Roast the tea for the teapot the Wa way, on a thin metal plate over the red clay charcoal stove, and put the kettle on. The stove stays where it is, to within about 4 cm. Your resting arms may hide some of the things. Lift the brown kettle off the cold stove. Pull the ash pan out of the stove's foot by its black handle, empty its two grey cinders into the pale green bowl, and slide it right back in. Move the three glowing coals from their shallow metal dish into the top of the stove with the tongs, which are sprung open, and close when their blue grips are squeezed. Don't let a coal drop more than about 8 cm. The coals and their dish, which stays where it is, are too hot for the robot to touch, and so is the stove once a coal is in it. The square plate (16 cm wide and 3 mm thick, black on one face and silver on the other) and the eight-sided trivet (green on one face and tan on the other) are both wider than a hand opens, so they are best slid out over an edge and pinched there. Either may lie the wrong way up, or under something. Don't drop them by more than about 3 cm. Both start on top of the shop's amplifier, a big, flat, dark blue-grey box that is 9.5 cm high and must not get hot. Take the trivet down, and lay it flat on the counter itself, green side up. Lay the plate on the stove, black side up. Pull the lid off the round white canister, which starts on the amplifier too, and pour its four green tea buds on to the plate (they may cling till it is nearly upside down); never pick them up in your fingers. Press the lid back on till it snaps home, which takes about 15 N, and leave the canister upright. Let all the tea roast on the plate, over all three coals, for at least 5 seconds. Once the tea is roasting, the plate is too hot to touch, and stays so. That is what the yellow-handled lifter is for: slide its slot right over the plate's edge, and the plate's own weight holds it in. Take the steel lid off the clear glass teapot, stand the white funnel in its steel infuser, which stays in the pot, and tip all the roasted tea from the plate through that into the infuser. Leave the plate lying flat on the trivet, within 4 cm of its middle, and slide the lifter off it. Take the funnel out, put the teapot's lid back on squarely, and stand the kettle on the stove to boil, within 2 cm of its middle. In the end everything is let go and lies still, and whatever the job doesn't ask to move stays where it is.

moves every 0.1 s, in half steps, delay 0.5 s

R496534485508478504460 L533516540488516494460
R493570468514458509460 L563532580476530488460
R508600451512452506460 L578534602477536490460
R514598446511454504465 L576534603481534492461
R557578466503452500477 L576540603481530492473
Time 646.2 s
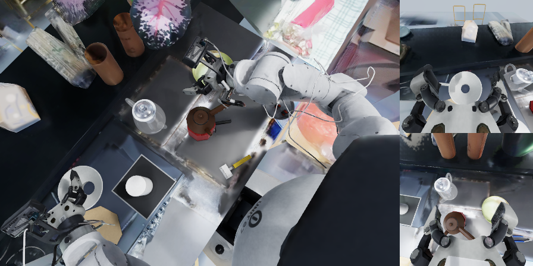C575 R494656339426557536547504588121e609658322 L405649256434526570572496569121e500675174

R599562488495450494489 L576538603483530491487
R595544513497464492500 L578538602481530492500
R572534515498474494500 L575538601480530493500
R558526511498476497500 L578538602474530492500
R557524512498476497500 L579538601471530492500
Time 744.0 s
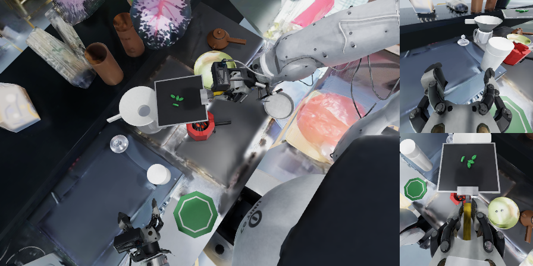C575 R511664326427567490489503599017e607559318 L454681243465519592593498536090e494639114

R498498504
R498498504
hold
hold
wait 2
R493492498502500493490
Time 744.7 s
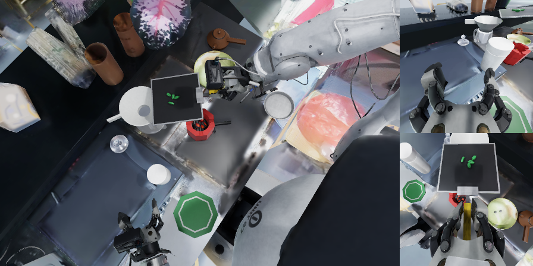C575 R508664326428569491490503599017e606559319 L454681243465519592593498536090e494639114

R486484495503500488490
R468462494505500476490
R458448494506500465490
R456444496507496470490
R465454497506496475490e455476471
R476466501506500478490
R476466498504500482490
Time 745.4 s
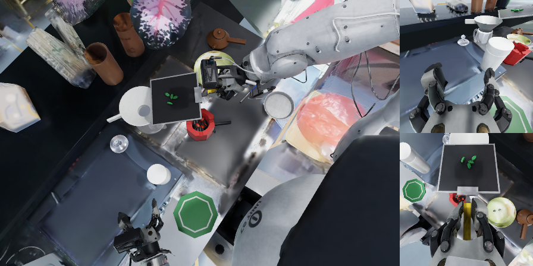C575 R507662326433574492491503600017e603557317 L454681243465519592593498536090e494639114

R480468500503498480490
R478470501503498480490
R478472501504500482490
R482476499503500485490
R487482500502500489490
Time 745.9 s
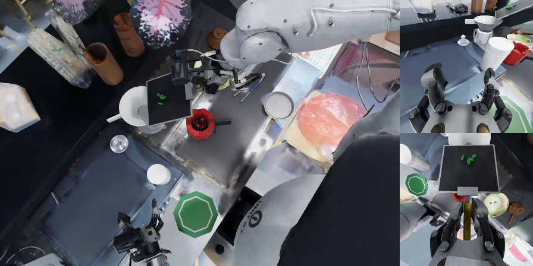C575 R500651325454588494491502600017e591549309 L454681243465519592593498536090e494639114

R491488502501500494490
R496496501
hold
hold
hold
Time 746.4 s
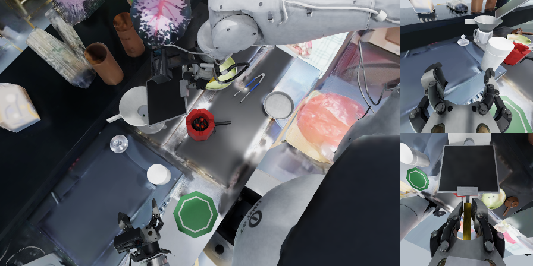C575 R496644325468595496491501600017e582547304 L454681243465519592593498536090e494639114

hold
hold
hold
R507504502500500503490
R514510502499500508490
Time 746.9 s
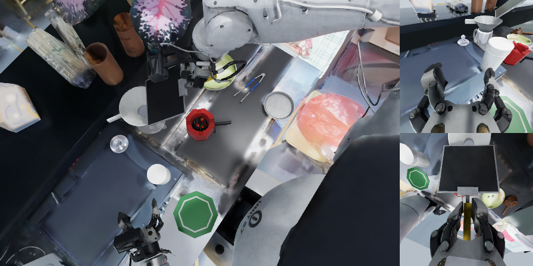C575 R495643325470595496491501600017e581547304 L454681243465519592593498536090e494639114

R536522505497500520490
R549530505497500530490
R562538503495502534490
R566538500494500535490
R566538490493498533490
R561536484491496532490e607554529
R555534470491490527490e594556524
R548532461489486526490
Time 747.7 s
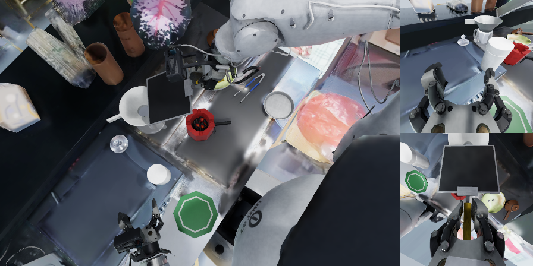C575 R501648326454589495490500599017e592549307 L454681243465519592593498536090e494639114

R543530447489482521490
R541530441489478516490
R539532435490474513490
R536536432490474510490
R534542429492474509490
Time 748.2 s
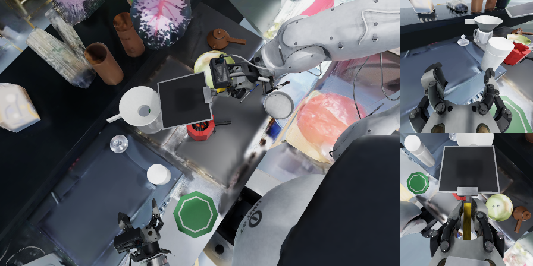C575 R515657323432573488483501599017e616559314 L454681243465519592593498536090e494639114

R530546427493472510490e518554534
R527554424492472509490e514564542
R523554422492472509490
R517558419495472506490
R511562422496472505490
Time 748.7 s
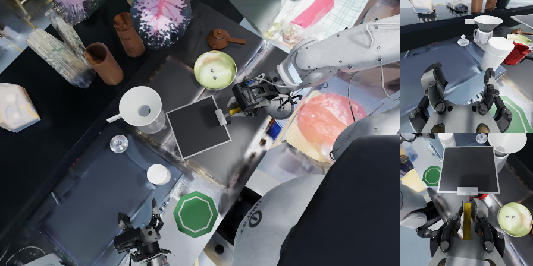C575 R525666308429562468462504592017e624568317 L454681243465519592593498536090e494639114

R501562419498474504490
R492562420500476503490
R481558419500476500490
R471556419502478499490
R456548423503482500490
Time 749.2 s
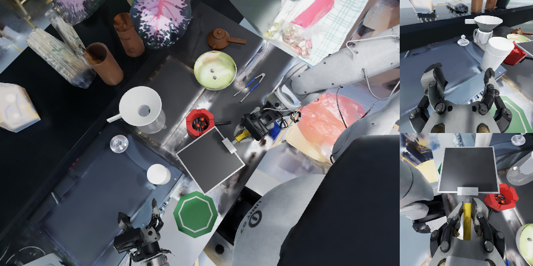C575 R531680290436557448439503579017e626585327 L454681243465519592593498536090e494639114

R449544423503484500490
R437536424503488500490
R432532424503492498490
R435526428
R441524432500496503490
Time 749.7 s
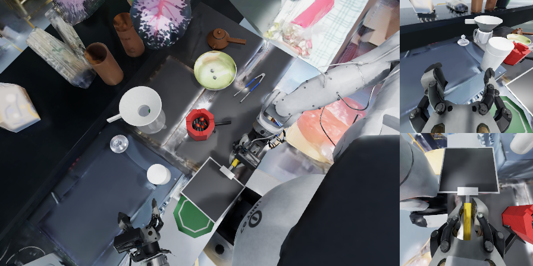C575 R529698271451561438423502563017e628621331 L454681243465519592593498536090e494639114

R460518450
R473508465
R487502482
R494496492
R498496497
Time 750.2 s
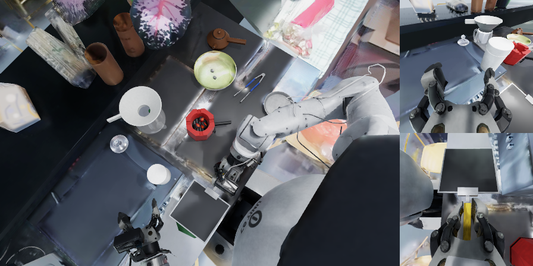C575 R516709254457565437418502557017e618656320 L454681243465519592593498536090e494639114

R498496497
R498496497
R498496497
R498496497
R498496497
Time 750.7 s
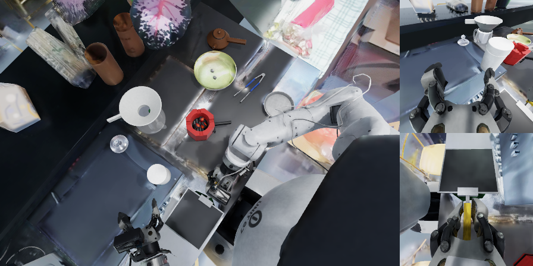C575 R511711249458564436418502557017e612663316 L454681243465519592593498536090e494639115

R499496498
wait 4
R500510500 L469480529499486483460
R502520499498500501490 L438458557501472464460
R502530499 L433440594509470458460
R506532498497500500490 L441446610513474458474
R503530498496500501490 L468458620513478455486
R504530499 L491468620509482453495
R519520521 L517476618507486450500
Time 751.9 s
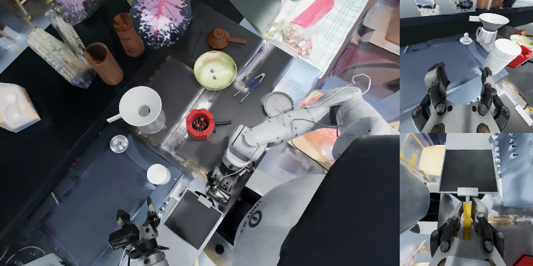C575 R510711249457563436418501557017e612663316 L450680246460525588589490544068e493643119

R533510540 L526480611507486450500e496544654
R538510554 L536482603504486449500e510532648
R536508548 L541486597503484448500
R527512535 L532490589501488459500
R519516525 L522502579501492469500
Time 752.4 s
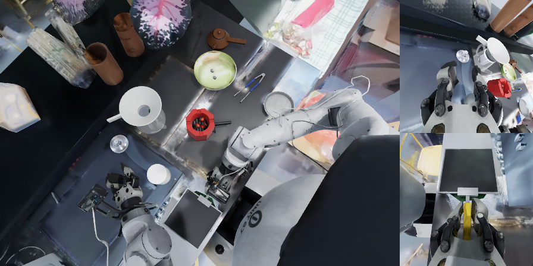C575 R511717249456561434418501557017e613663315 L441672272454539580565453560033e489665148

R513516518 L506512554499496483500e533502570
R511514514 L495518534500498493500e536504548
R508510507e500490510 L494514515
R506508505e497492510 L498508504
R504506505
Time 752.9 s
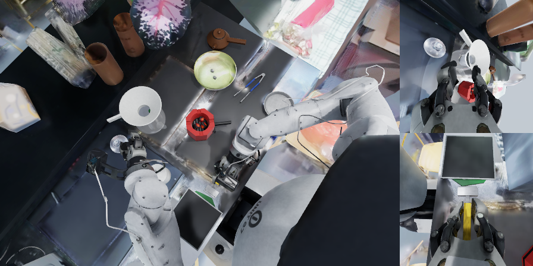C575 R517718258456561434417501556017e619655320 L449670296464555575531431565033e489671181

R502506506
R504506505
R502504503
hold
hold
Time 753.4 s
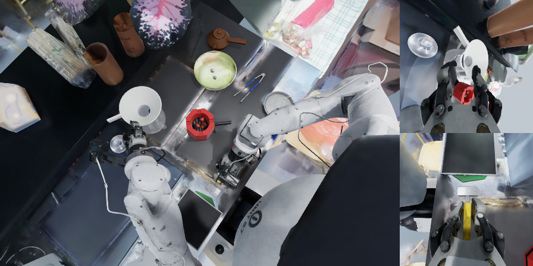C575 R519719260456561434417501556017e620654321 L449672302466557575527429566033e494671190

hold
R500500500498500501524 L492514516
R500500500498500501524 L485526534
R503502500500500500520 L485530537
R503502500502500499505 L484526532e528496537
R504486505 L489518521e527498529
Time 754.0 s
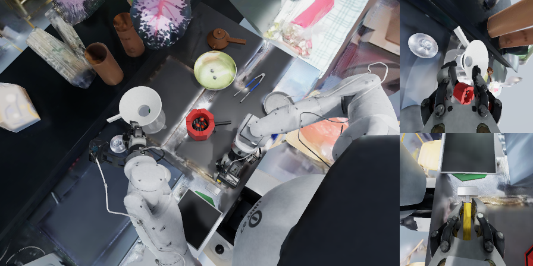C575 R519720260456561434418502557017e620653321 L449672302466557575526430566033e494671191

R505468506 L498516514
R514444535498504501516 L498510504500500500468
R521428557500510503516 L498504501500500500468
R530442598502522503511 L500500500500500500480
R538460619501532502500 Le513502508
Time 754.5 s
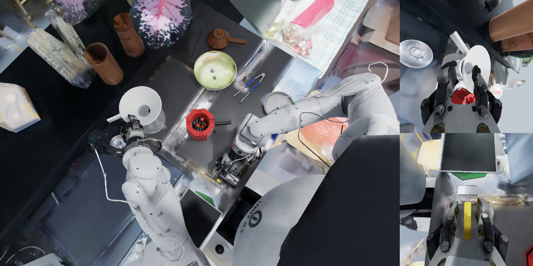C575 R520720261456562434418502557039e620652322 L445677309465556575527430566033e497670196

R546480636502540499500 Le516502508
R546486633501542502500
R547496635503544500500 L499472498
R548502639502546499500 L497442500
R545504639500546500500 L482432476
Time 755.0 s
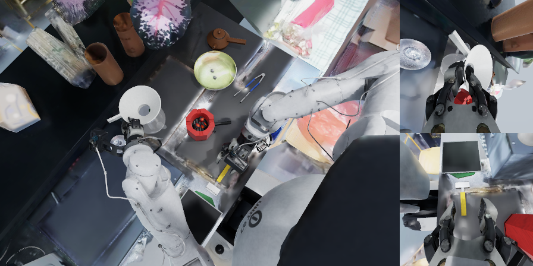C575 R523706275447559439425501566055e626633328 L445678310466557575527430566003e498670198

R542506641501546502500 L467442450e485500487
R539506644502544503500 L441468406e494512462
R536506643501542504500 L430484382
R535508645501540504500 L421500364500492500498
R533508643501538504500 L426502363498488501498e507518437
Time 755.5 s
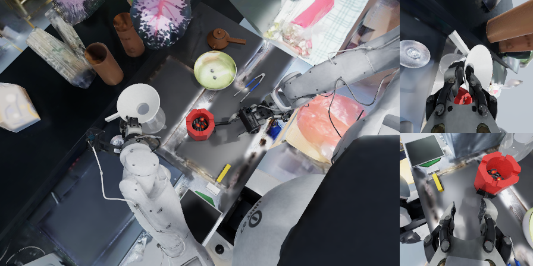C575 R532702310425557465457500590055e626600332 L445672309467557575526429566003e497670199

R532506641501534504500 L430512365498486501498e519516443
R531506643501532504500 L430520365500484500498
R529506644501530504500 L427534365500482500498
R528504642501528504500 L427542367497480500498
R527502645501526504500 L427554375497480500498
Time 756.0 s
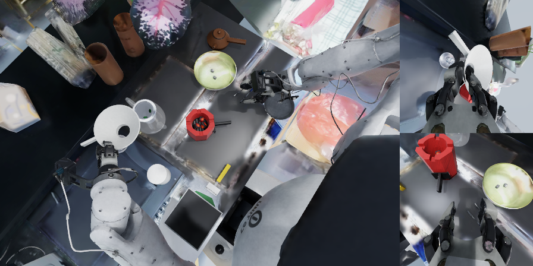C575 R541703346416554496494499600055e627596332 L431666285465557575526429566003e494672187

R526500646499524506500 L428556382497482500498
R514504630501520504500 L448564412498486497498
R502506614501516504500 L466562438497490500498
R482510569501510504500 L487548470
R470508540504506505500 L496536485
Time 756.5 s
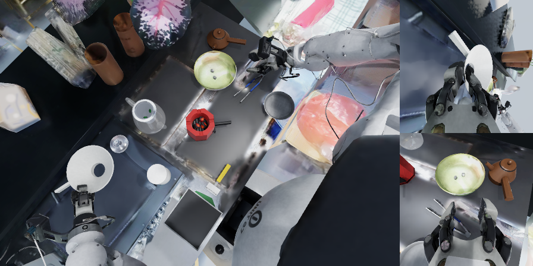C575 R549706381416552517521501598055e628606332 L413672253455556570518429568003e498675173

R476504511 L502518496
R489498506 L501512494
R498496504 L501508494
R498498504 L501508494
L501506494
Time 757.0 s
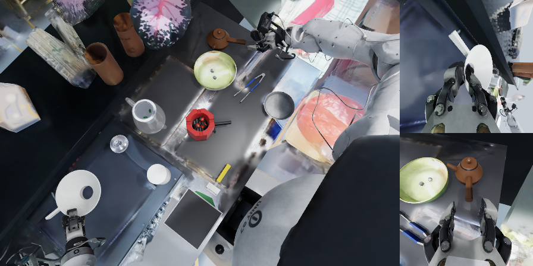C575 R551709406418551528533502594055e627624331 L404683238450556566512429570003e501675168

L501506494
L502506496
L502504499
hold
hold
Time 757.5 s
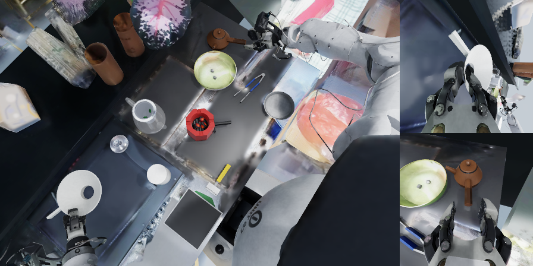C575 R549709408418550528533502594055e626627331 L404684238450556566512429570003e502676168

hold
L500500500500500500526
L500500500500500500526
L500500500500500500520
hold
hold
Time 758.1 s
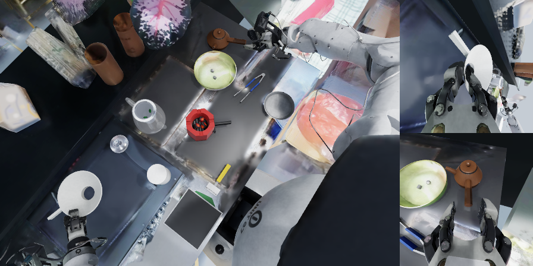C575 R549709408418550528533502594055e626627331 L404685238450557565512430570003e502676168

hold
hold
L505488494
L511476484
L523450485498506504522
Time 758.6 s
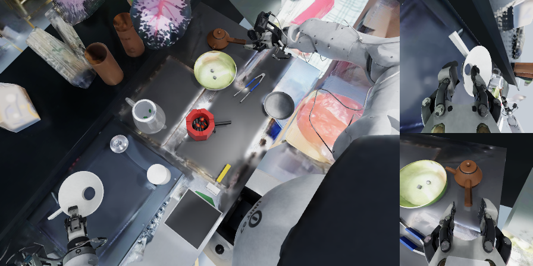C575 R549709408418550528533502594055e626627331 L404685238450557565512430570028e502676168

L537430489494512509522
L547422525487528520514
L552428558482542526500
L556440580480548530500e433472468
L554452584481548532500e428468472
L553480590480548530500
L550496595481548527500
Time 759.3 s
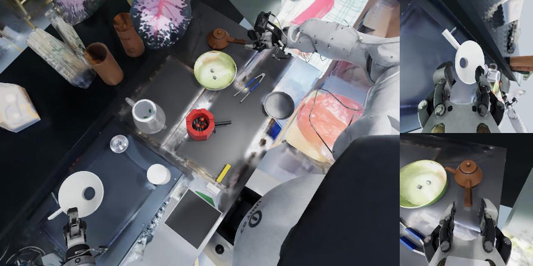C575 R549709408418550528533502594055e626627331 L410674236452556567520432571049e501675164

L545522599479550526500
L540536598479550526500e440468523
L529550588478548524500e441464525
L522554579477548525500
L513548560475546524500
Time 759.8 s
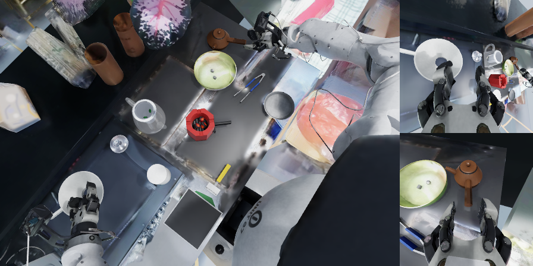C575 R549709408418550528533502594055e626627331 L423663256467558575563455563050e486669160

L509536548474546522500
L499526536476538518500
L496520531481530515500
L495522526490516507500e473470521
L495526524497506502500e483480511
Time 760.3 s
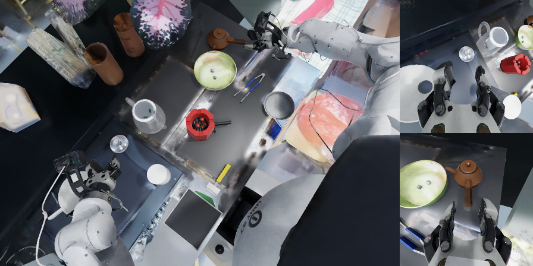C575 R549709408418550528533502594055e626627331 L431674277487567573593482533050e473662168

L494520509
L498508501
hold
hold
hold
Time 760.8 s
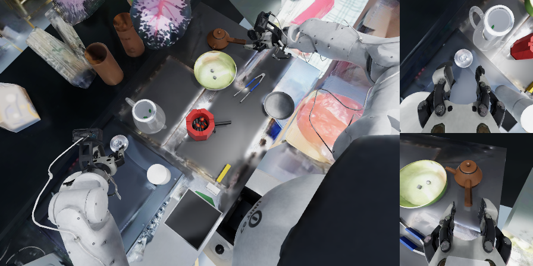C575 R549709408418550528533502594055e626627331 L431680286496576565600497509050e465654177

R483510508 L499518516
R464522515 L497534530
R456520518 L500542533
R460516520 L497536530
R472508516 L497524520
R482504509 L498516511
R494502505500502500460 L499508506500500500460
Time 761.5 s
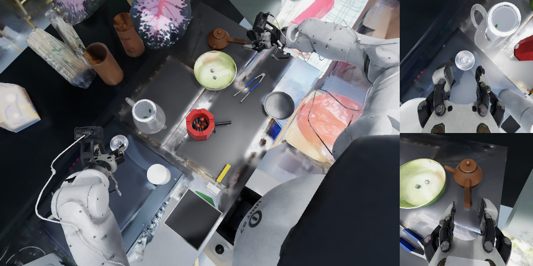C575 R547711408418551528533501594055e625630331 L430684288496576564600498509050e465653179

R497502502500502500460 L501504502500500500460
R498498501498500501460 L500500500500500500463
R497498500498500501476 L500500500500500500481
R498498501500500500480 L500502500500500500481
R500498500501500502480 L500502500500500500481
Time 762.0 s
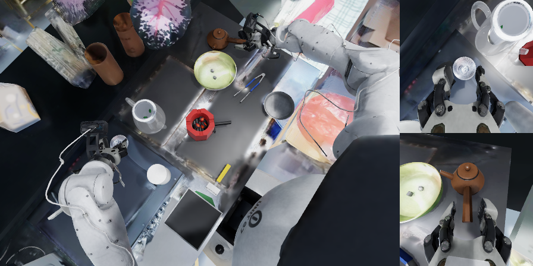C575 R540714411418550528533502594050e619638331 L430690294496577564600498509044e466654184

R500498500500500500480
R500488500 L500488500
R500472503 L500476500
R502438509 L510450507
R501410514 L518432511
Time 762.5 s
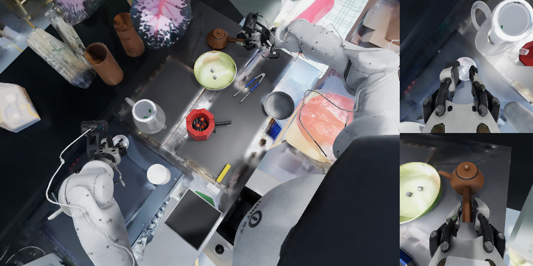C575 R540715412418550528534502594022e619638331 L430690294496576564600498509020e466654184

R497404490501494502490 L555430529
R495412461501490502490 L586440543
R491444409502482499490 L598462549
R487466374502476499490 L590476545
R489486350496470495490 L563490530e499492521
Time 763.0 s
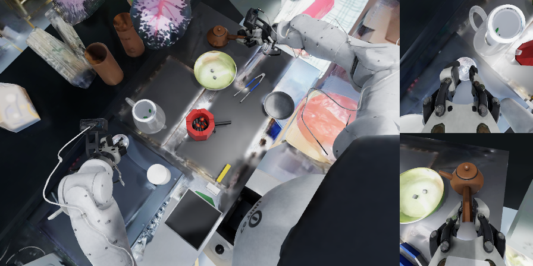C575 R540707412418551528534503594022e622633332 L432685294496577563600498509020e465653185

R490484352496472495490 L541494521e490486510
R488478358500474497490 L512498506
R487478354499472498490 L504498502
R488476356499472498490
R485472361500474500490
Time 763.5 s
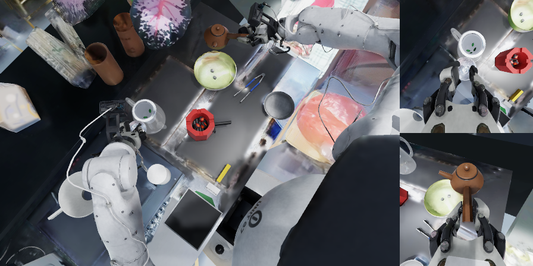C575 R537689394414548518521502598022e629609332 L451675304496576564600497509020e467653191

R485472368500476500490 Le484484495
R486474375500478500490 Le481480495
R490480414500484500490 L494500499
R493486445498490501490
R499492478
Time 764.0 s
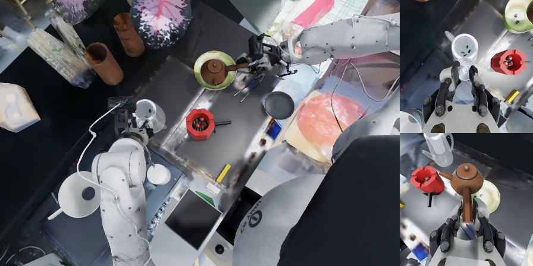C575 R533684358413550497497502600022e629590328 L454674305496577564600498508020e466652192

R500496493
hold
hold
hold
hold
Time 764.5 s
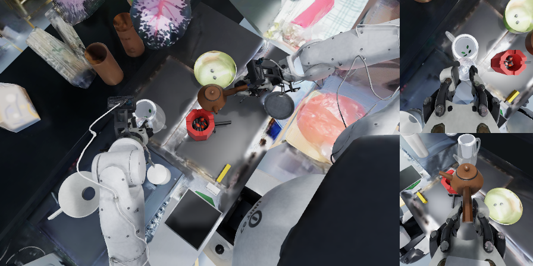C575 R531680335415550485483502599022e628582325 L454674306496576564600498509020e464650192

hold
hold
hold
R497502492 L499500508
R492502486 L499500518
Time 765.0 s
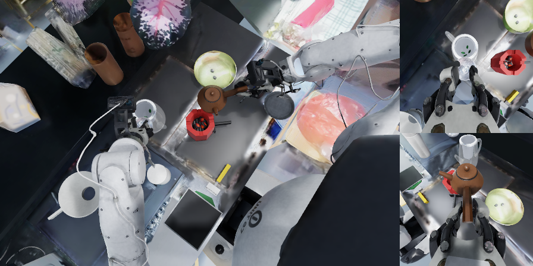C575 R530679335415550484483502599022e628582325 L454674306496576564600498509020e464649192

R482504466 L498502544
R471506452 L497502562
R462506436500500503490 L496504571
R458508429 L495506572
R466514435 L497516545
R473520448 L501524517
R485526471 L500526503
R492528483 L504522502
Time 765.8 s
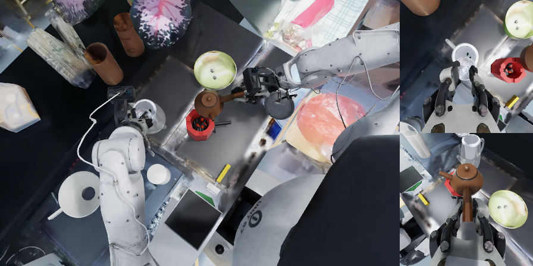C575 R527681329415550486484501599022e629584326 L453675315496576564600498509020e465647199

R496524495 L506516501
R499518498 L504516499
R500512497 L504512499
R502512499 L503512498
R502512499 L503510498
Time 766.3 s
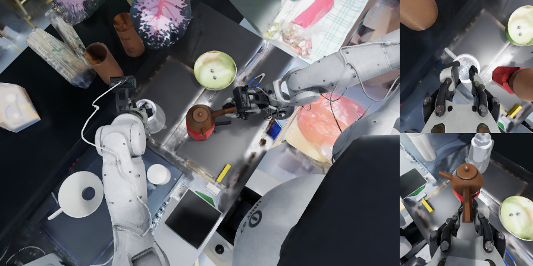C575 R520685318414550485484501599022e629592329 L452679323496576564600498509020e468645207

R500512497 L505510496
R500508497 L505510496
R500504497 L505510496
L503510498
L503510498
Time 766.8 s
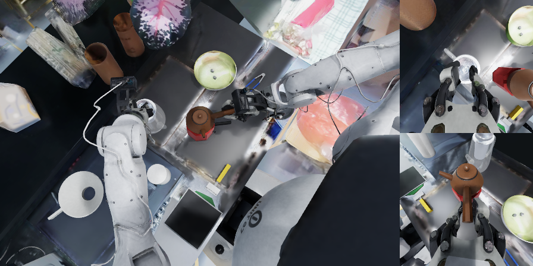C575 R520689318414549485483501599022e629596330 L452680323496576565600498509020e468645207

L503510498
L502510496
L502510496
L503508498
R500502500500500500535 L505506496
R500502500500500500535 L505502494
R500500500500500500529 L507502492
R501500502500500500510 L505498496
R510488503 L503500500
R518476504 L500504500
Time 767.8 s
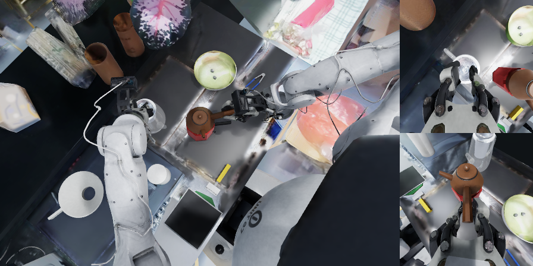C575 R520690318414549485484501599024e629597330 L452680323496576565600498509020e468645207

R539442505 L500506500
R556414508 L501506502
R560400512
R557400512
R540424510
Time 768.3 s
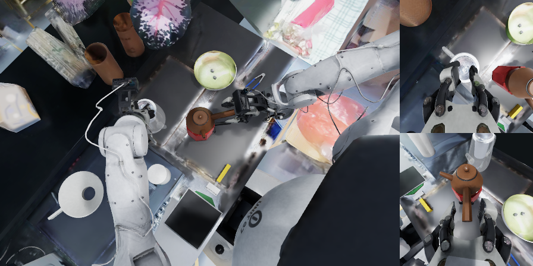C575 R521689318414549485484501599055e629594329 L453681322496577564600498509020e468646206

R524452509
R511478502
R504492502
hold
hold
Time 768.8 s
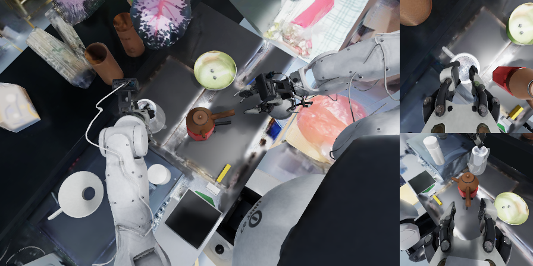C575 R534668320414549484483502599055e628568315 L452681322496576565600498509020e468646206

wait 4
L502502499499500498526
L502502499499500498526
L500500500500500500521
L498492501501500502505
L498494501
L498496501
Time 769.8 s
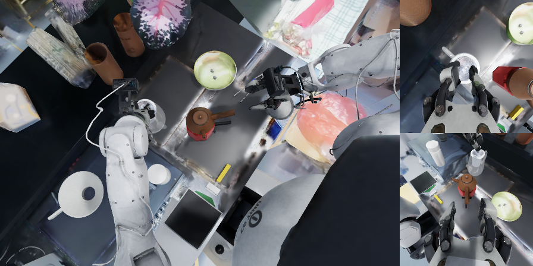C575 R536663321414549485484501599055e628562308 L453682322496576565600498509022e468646206

hold
L499484496
L500474493
L498450474
L496432455
